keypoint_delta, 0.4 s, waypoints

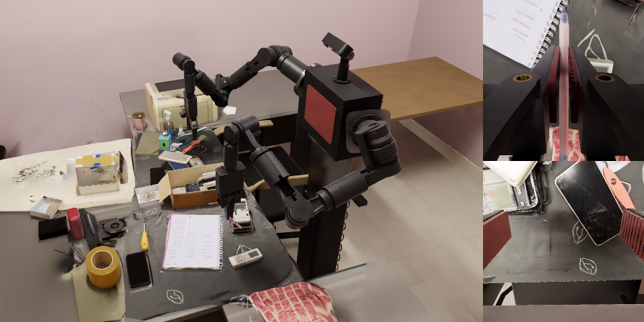R -238 1136 1884, -2 100 2, -35 -3 94, 86. L -46 1083 1243, -4 100 8, 88 0 47, 7. Camera 1282, 0 56 83, 100 0 0

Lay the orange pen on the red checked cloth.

R500500500500500500500500500 L510501488496500498507500504
